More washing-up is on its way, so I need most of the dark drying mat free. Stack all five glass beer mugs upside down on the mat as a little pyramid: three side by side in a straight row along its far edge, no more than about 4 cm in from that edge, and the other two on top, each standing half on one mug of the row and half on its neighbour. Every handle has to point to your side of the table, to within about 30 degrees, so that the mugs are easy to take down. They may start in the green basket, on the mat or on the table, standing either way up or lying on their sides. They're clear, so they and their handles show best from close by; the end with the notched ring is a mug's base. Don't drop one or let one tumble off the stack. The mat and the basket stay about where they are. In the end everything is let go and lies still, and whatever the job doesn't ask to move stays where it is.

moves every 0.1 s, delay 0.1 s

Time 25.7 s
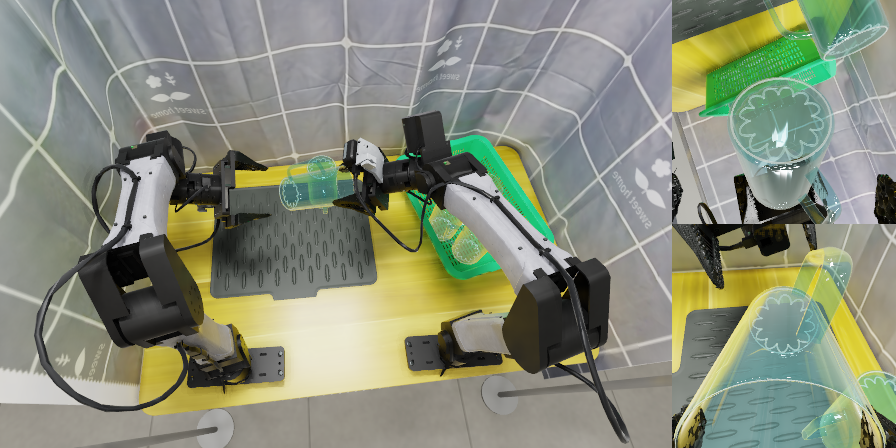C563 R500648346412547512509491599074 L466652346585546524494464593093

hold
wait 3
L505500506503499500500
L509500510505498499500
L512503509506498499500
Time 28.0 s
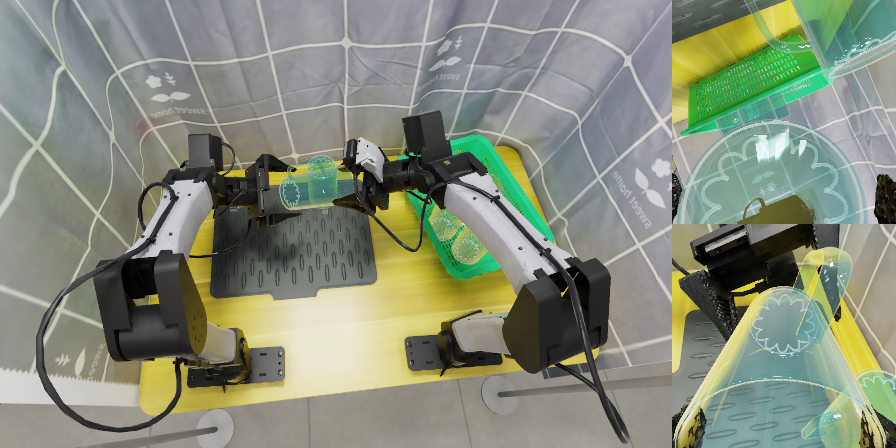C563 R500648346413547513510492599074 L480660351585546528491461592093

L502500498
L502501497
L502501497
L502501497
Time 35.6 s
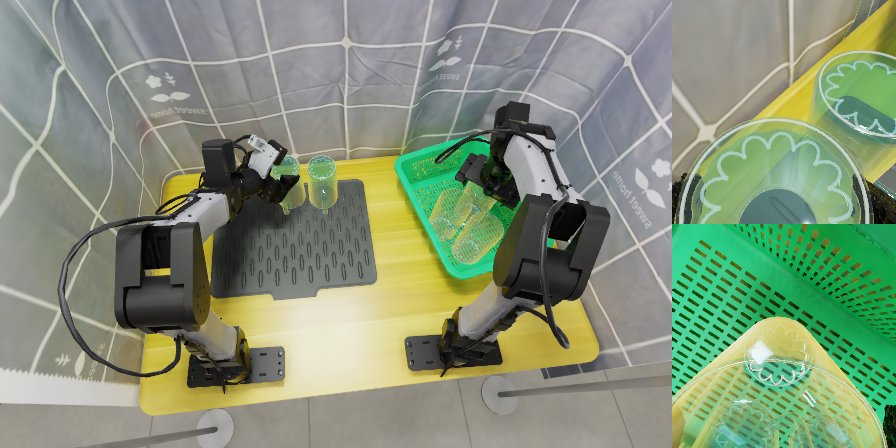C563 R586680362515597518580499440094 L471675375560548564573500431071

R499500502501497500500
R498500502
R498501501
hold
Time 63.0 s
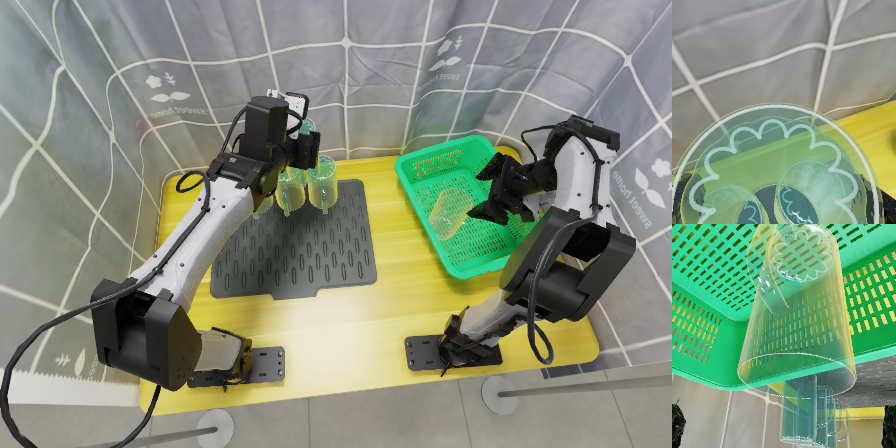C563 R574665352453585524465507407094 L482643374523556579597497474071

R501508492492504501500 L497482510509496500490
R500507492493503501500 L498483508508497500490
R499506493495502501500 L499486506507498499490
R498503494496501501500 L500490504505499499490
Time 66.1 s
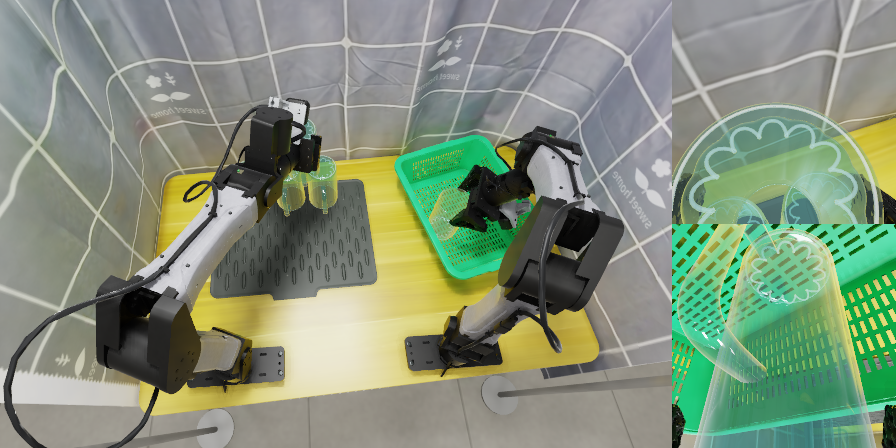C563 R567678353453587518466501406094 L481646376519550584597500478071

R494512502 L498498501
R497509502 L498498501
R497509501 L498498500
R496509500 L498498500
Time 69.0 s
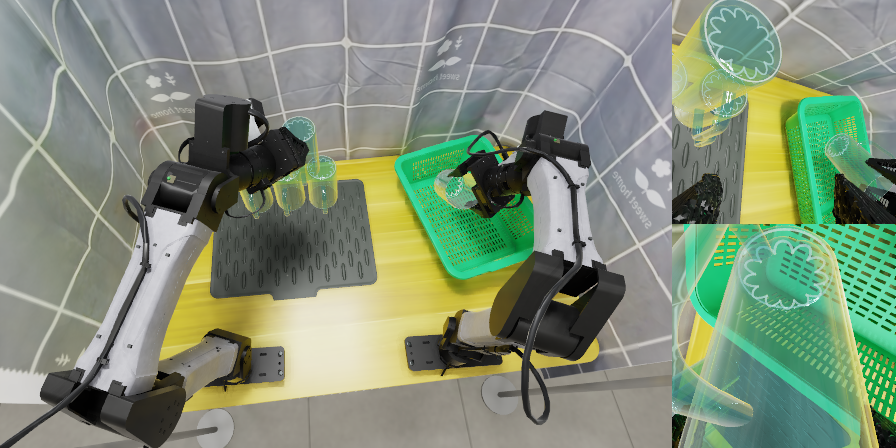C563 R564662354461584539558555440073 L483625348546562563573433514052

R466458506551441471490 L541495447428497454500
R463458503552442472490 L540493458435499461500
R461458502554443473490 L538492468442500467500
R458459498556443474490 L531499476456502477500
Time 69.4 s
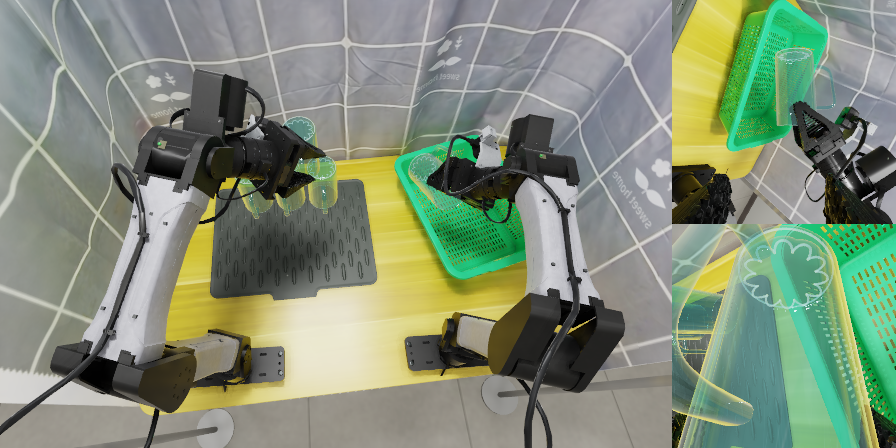C563 R553656351454576545586551502073 L494620339572562533539426554047

R456459495557443475490 L525505482466503485500
R455458491559444477490 L517507484476504491500
R454458487560445480490 L513508486482505494500
R459463485555452484490 L509508488486504496500
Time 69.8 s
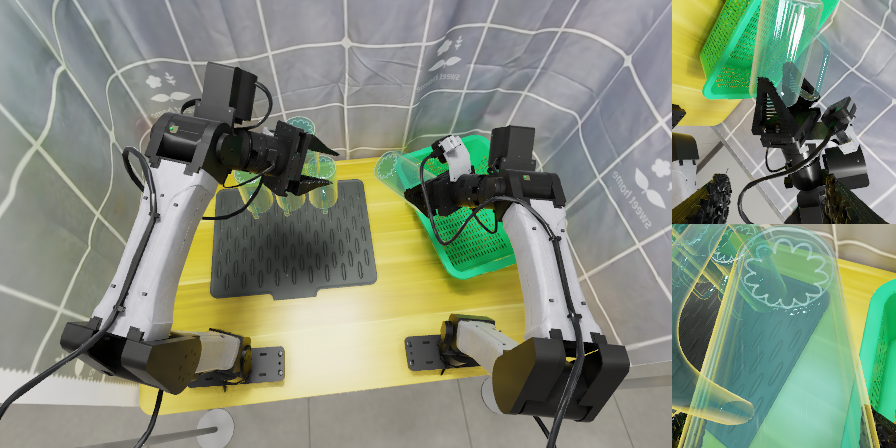C563 R538651346439565545570517570073 L499619337580556520527435571047

R463468483550458487490 L507508490487504497500
R473472488540469491490 L507509490488504498500
R480475491532477495490 L506509490489505498500
R489475498525486497490 L505509491490504499500
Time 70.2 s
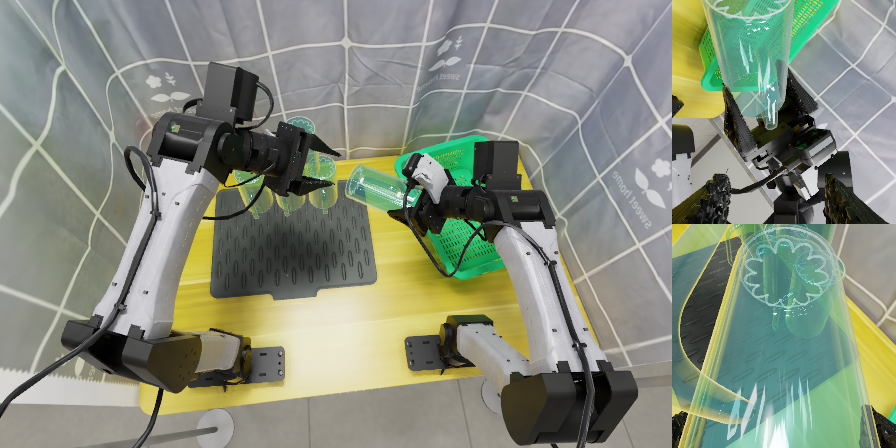C563 R529649339429559540542490590073 L500620336582555517527437573047

R493476502521491499490 L503506493492503499500
R496476504518494500490 L501503494496502500500
R496477504517495501490 L500500496
R496477503516496501490 L500499498
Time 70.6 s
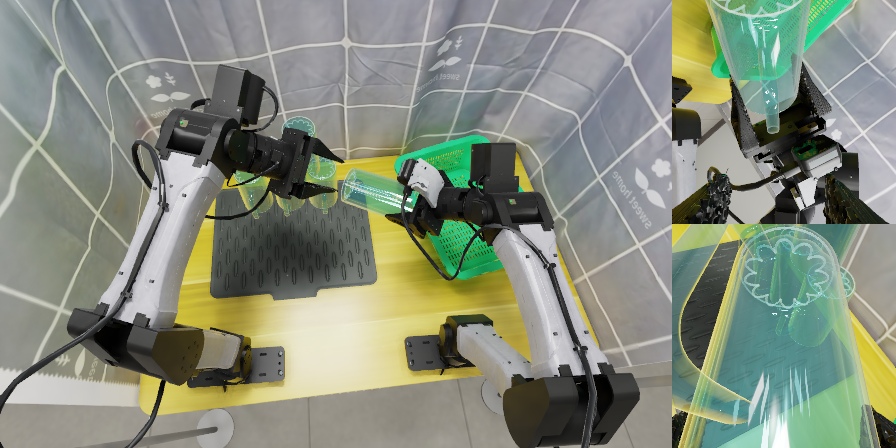C563 R528649339428558539538485591073 L501621334583555511528443577047

R497477504515496501490
R497479503513497501490
R498486504509498501490
R499491504506499501490
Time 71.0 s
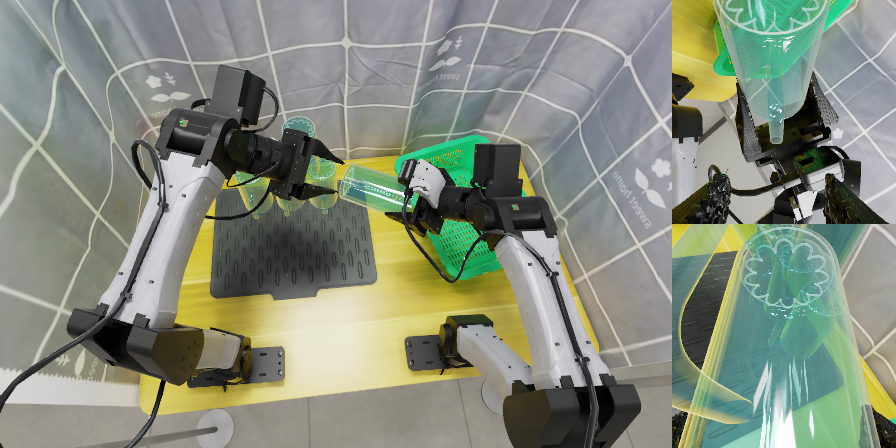C563 R527645339426553542535476591073 L501621334583555511528443577047

R500495503503500500490
R501497502
R501499500
hold
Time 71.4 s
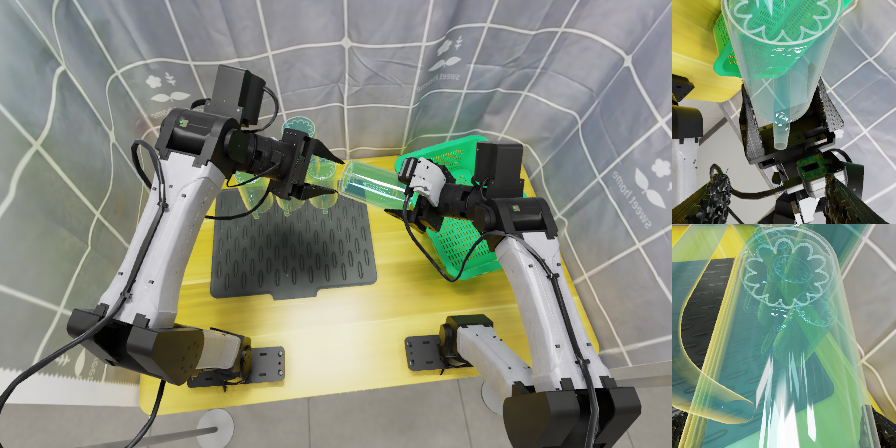C563 R527644340426551543534473590073 L501621334583555511528443577047

L507508506500499502500
L513517510499498503500
L519520512499497503500
L520523515499496503500
L519523515499496502500
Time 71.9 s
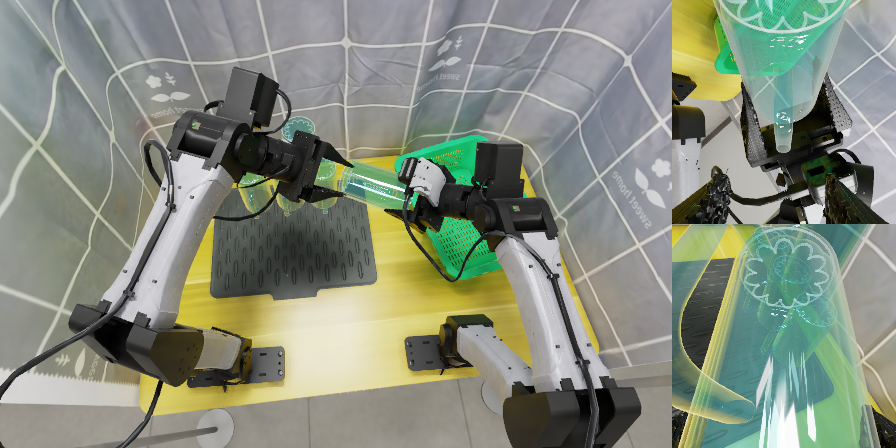C563 R527643340426551543534473590073 L507624333582556508531443576047

L517521515499495502500
L515517514500495501500
L515512514501496500500
L513513511500497500500
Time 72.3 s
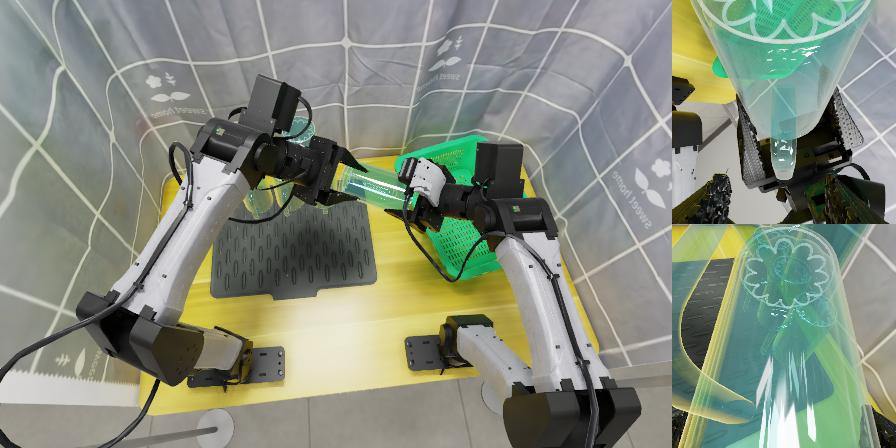C563 R527643340426551544534473590073 L512627334582556508532443576047

L512516509499497501500
L507517508498497501500
L504515509499496501500
L501512511499496501500
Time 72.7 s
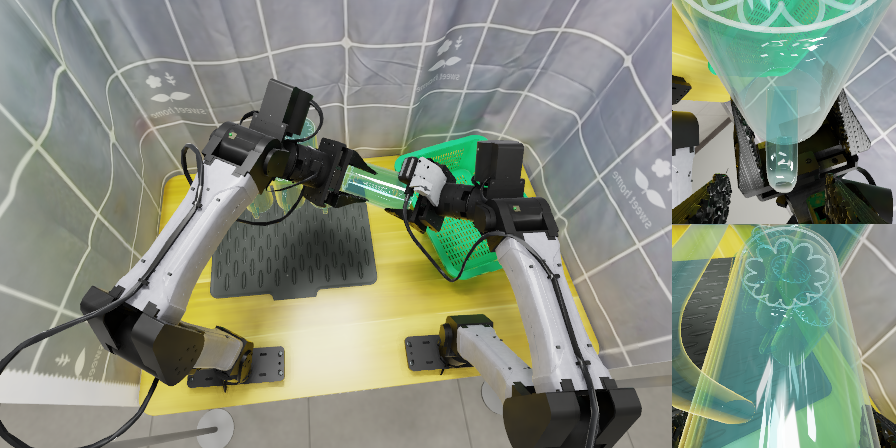C563 R527643340426551544535473590073 L515628334583556507532443576047

L501510510500496501500
L500509509500496502500
L500509509499496502500
L500509507499497502500
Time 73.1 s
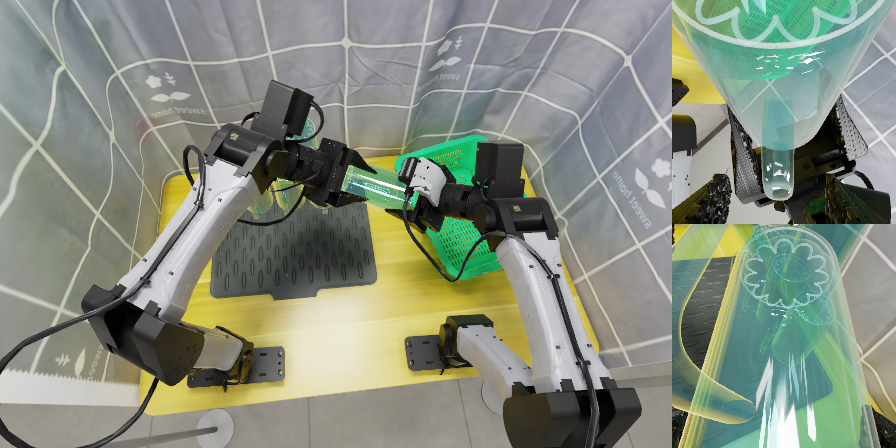C563 R527643340426551544535473590073 L515629335583556508531443576047

L500507505
L500504503
hold
hold
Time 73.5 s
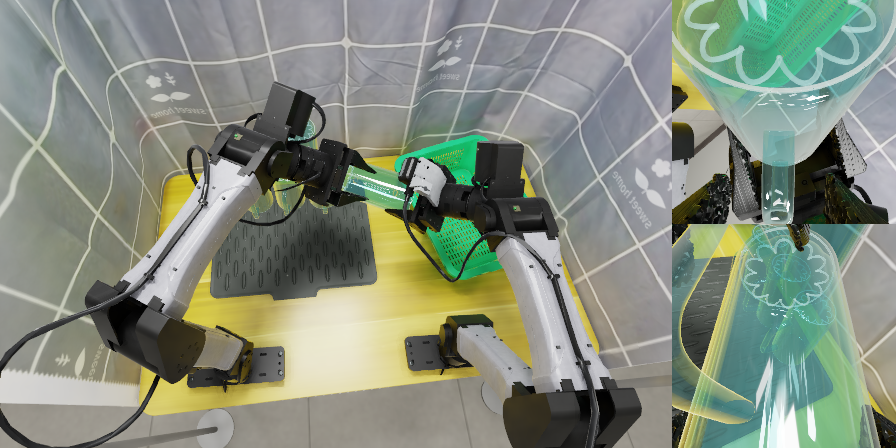C563 R527643340426551544535473590073 L515631336582557509530444577047

hold
hold
L499500500500500500460
L499500500500500500460
L499500500500500500475
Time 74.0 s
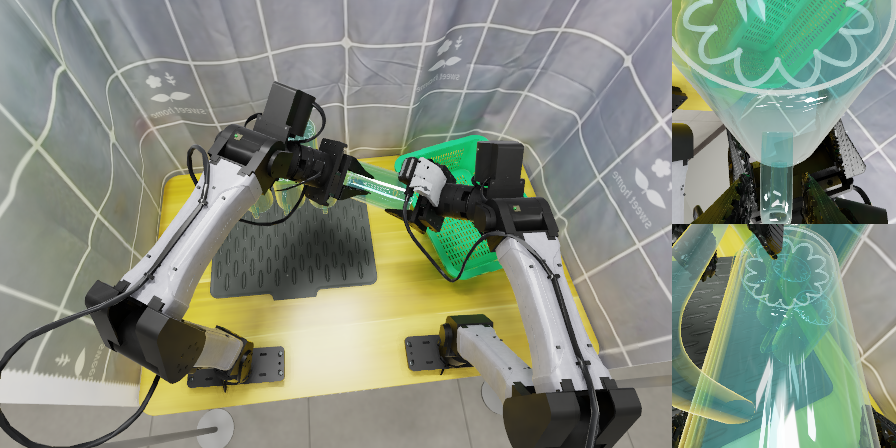C563 R527643340426551544535473590073 L515631336582557509530444577018

L499500500500500500491
L499500500500500500491
L499500500500500500491
R500500500500500500522
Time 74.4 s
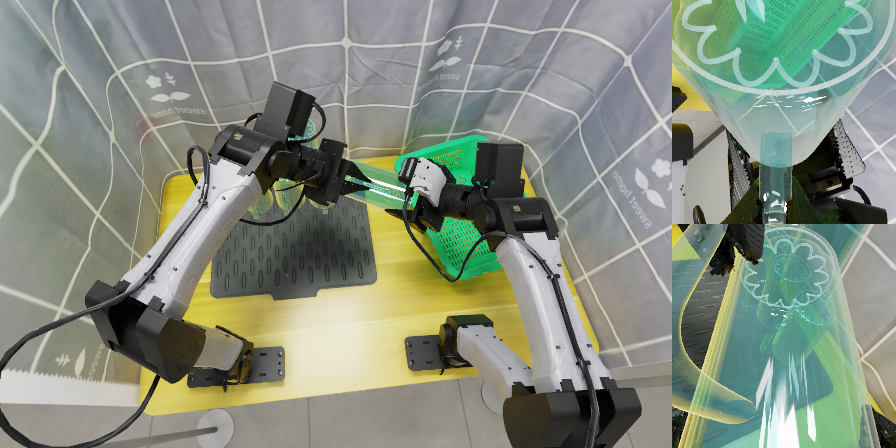C563 R527643340426551544535473590073 L515631336582557509530444577010

R501499500500500500522
R501500500500500500516
R501502500
R504498492499497501500
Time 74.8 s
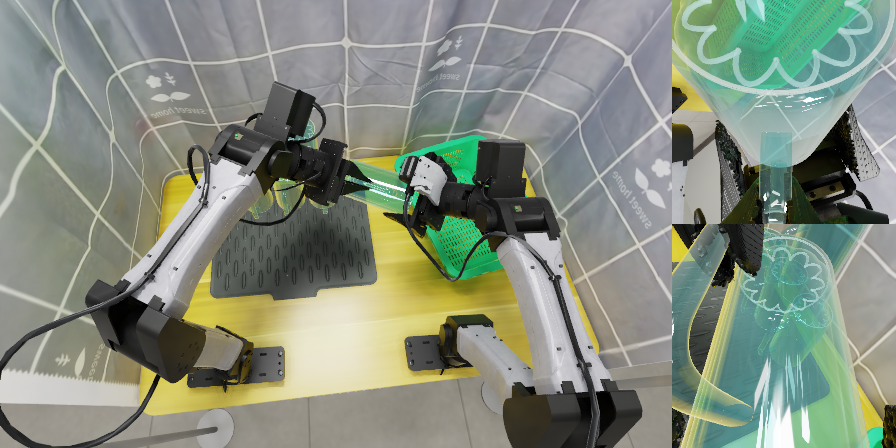C563 R527642340426551544535472590094 L515631336581557509530444577010

R507493484499495501500
R511489481498495501500 L496503500500502499491
R514490480498495501500 L491508501499503499491
R515492480498496501500 L483513503500501502491
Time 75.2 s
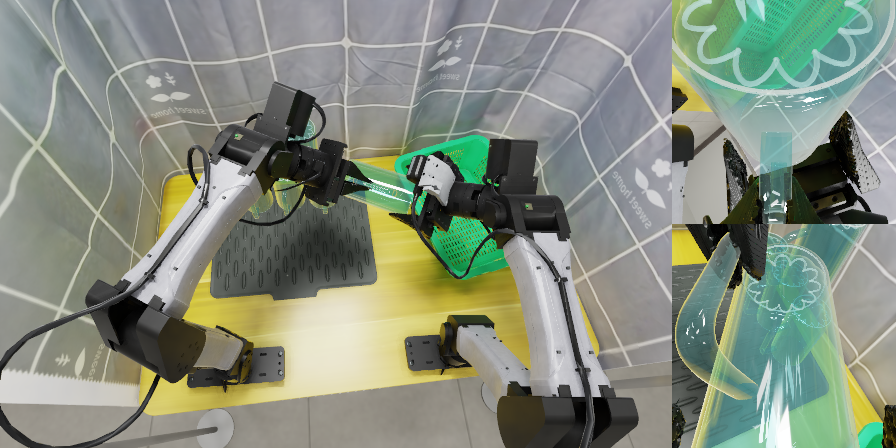C563 R530639338426550544534472590094 L514632337581557510530444577010

R515495480497497501500 L477515503500499505491
R521500485491505499500 L466516492502498513491
R527504491484514497500 L455517482504497520491
R537507496476527497500 L439514470512497529491
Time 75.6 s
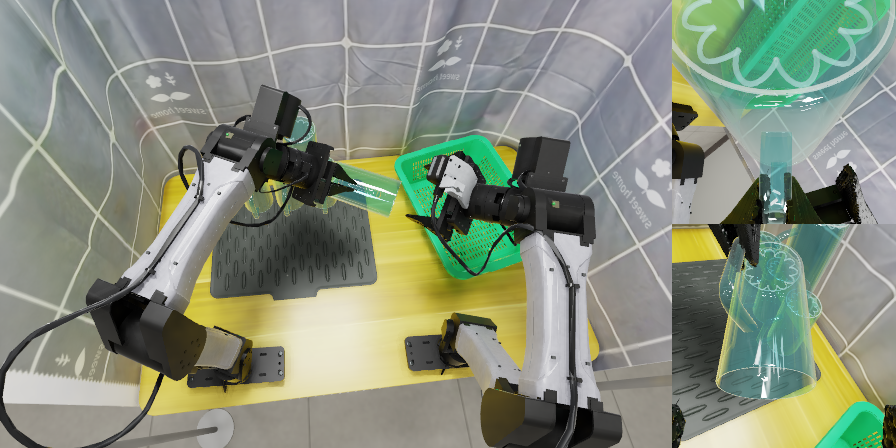C563 R537634335428551547538472588094 L507637339577563512532447579010

R546510500469539496500 L426508461518498535491
R551510500466549498500 L419502464526503541491
R552509500465555499500 L416503472529506545491
R554509498467560501500 L419504493533511549491
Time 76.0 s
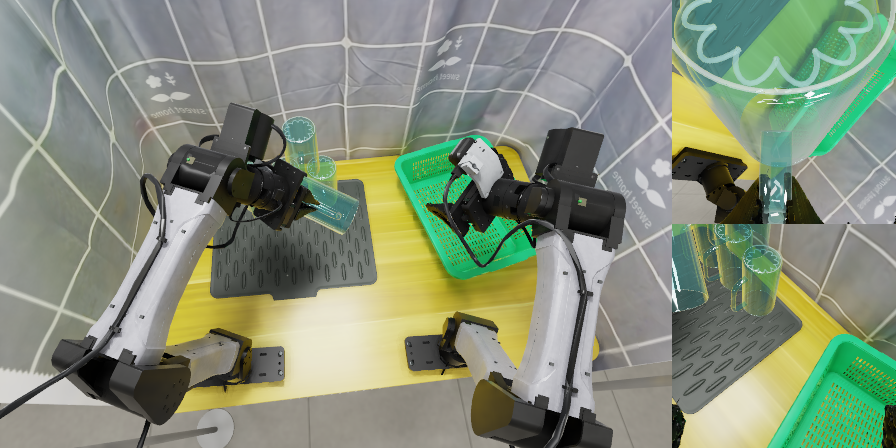C563 R548631336449564558565485574094 L489639330554580527547445570010

R556508498470563501500 L423502511536514552491
R548510498475556501500 L433498534536518553491
R540512500478549501500 L441493551536520553491
R527513501483535500500 L455487570536521550491
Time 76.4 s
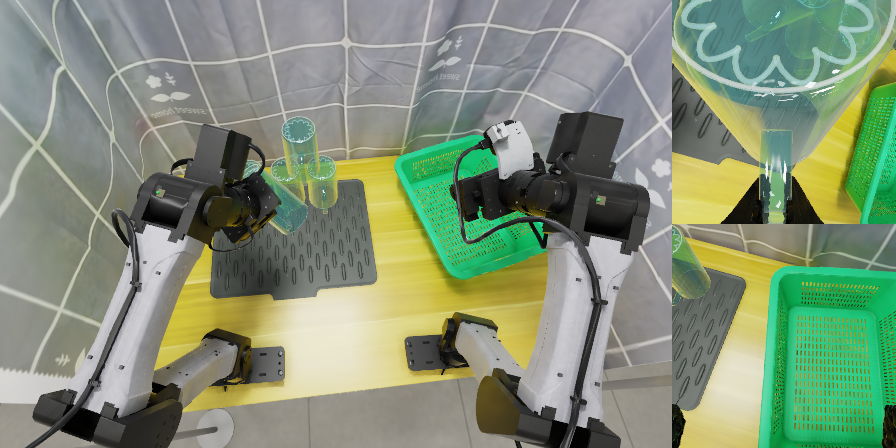C563 R562628336483578561596499528094 L467642332516586548582461543010

R517511503487523499500 L464483581535521547491
R512510502491514499500 L479489579529518538491
R510507499494509498500 L489496573524515530491
R509507499495506498500 L495501551517510520491
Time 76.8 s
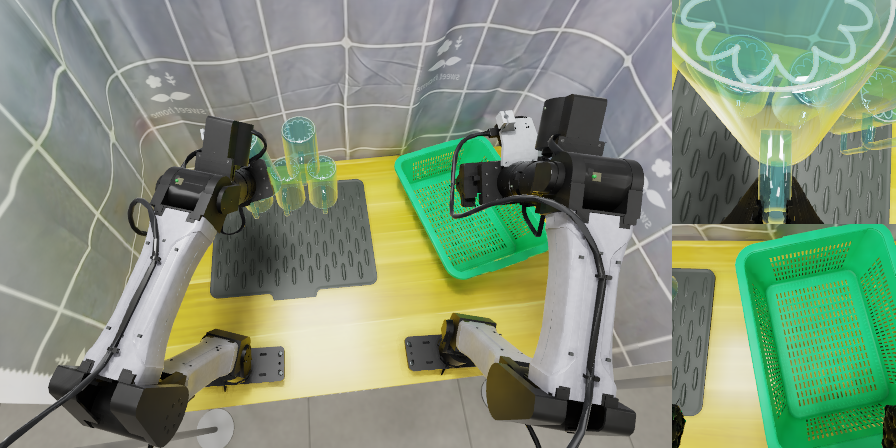C563 R564630337491583556599502512094 L460645349499579562597486519010

R507507499495504498500 L497503535512506513491
R506507500496503498500 L496494522510502508491
R506507500496503497500 L496488517510500505491
R505506500497502498500 L496485514509499504491
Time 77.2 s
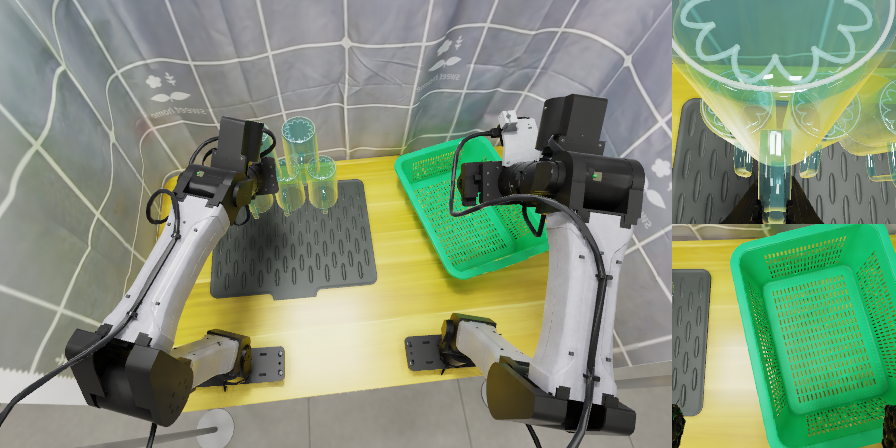C563 R565631337494584555600502509094 L460651356496576565599497510010

R503505500497501498500 L496486512509498503491
R502503500 L496487511508498503491
R501502500 L495487511508497502491
L496488509507498502491
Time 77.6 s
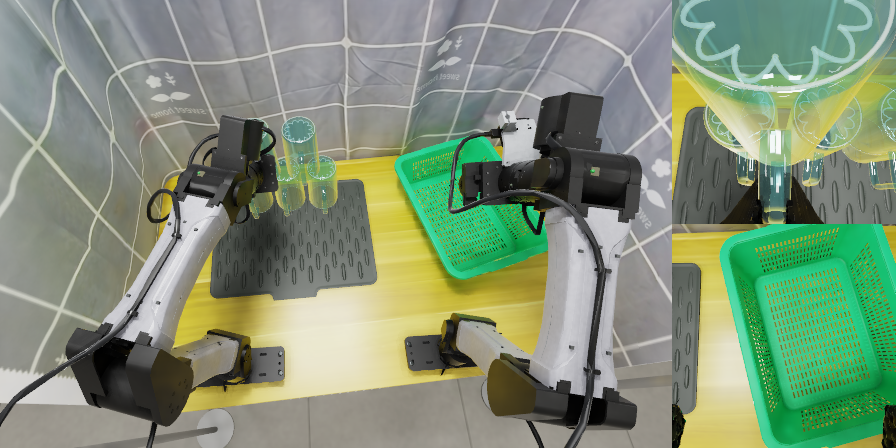C563 R566632337496585552600500508094 L459649358494573568599499511010

L497491506505498501491
L499494503
L499496501
L500498500
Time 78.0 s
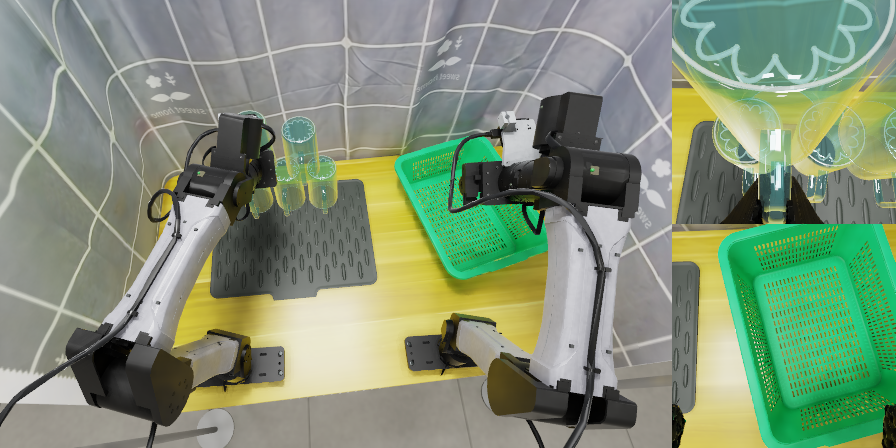C563 R566632337496585552600500508094 L458648360492571570599500512010

L501498499
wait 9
L504501501502501500491
L507502504504501500491
L508508503503501500491
L505513501502501500491
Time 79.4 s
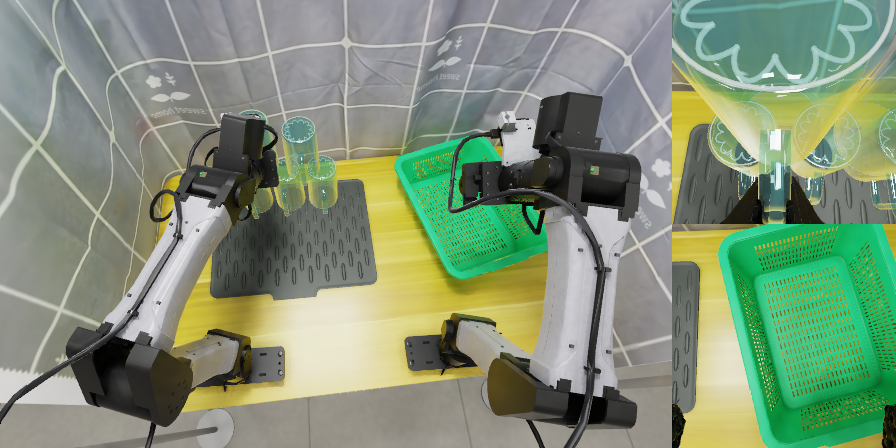C563 R566632337496585552600500508094 L460648360493570571599500510010

L502514499501500500491
L500512499
L500505500
hold
